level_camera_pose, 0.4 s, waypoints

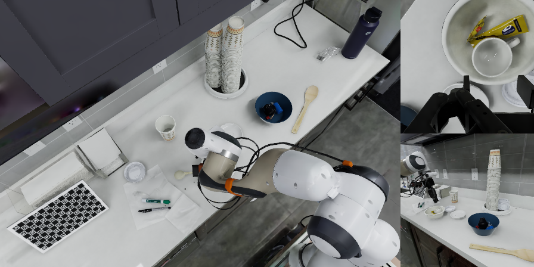R 18 1121 442, 21 95 21, -98 21 6, 60. Camera 1241, -4 90 44, 100 5 0
R505780361521595521402521506060

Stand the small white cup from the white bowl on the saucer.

R502780355520592533402518510077
